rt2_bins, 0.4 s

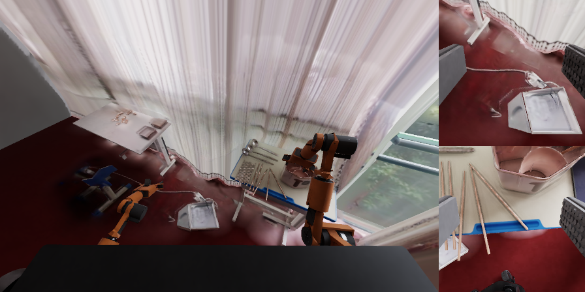R 515 -373 280, 38 -24 -89, -53 -85 0, 72. L 553 400 71, 75 2 -67, 2 -100 0, 72. Base. Camera 56 1 883, 71 1 -70, 0 -100 -1

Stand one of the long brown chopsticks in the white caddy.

0 128 128 128 128 128 128 0 128 128 128 128 128 128 2 143 133 135
